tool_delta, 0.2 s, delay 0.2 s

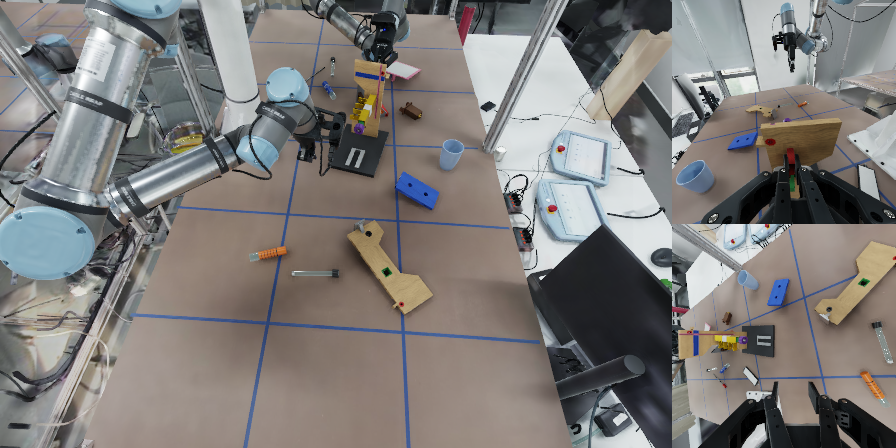R -57 664 728, 12 89 43, -25 45 -86, 49. L 149 724 1196, -24 49 -84, -95 7 31, 11. Camera 1008, 0 82 58, 100 0 0

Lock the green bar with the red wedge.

R500500500500500500499 L500498501498500497489
